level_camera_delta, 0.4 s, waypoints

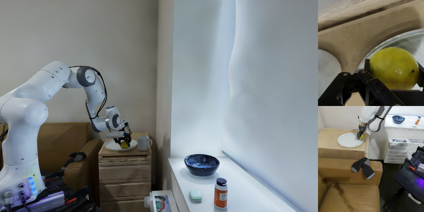R -257 495 1357, 24 93 29, -95 16 27, 65. Camera 482, 0 13 99, 100 -1 0

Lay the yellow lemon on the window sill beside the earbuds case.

R499496498500501500457
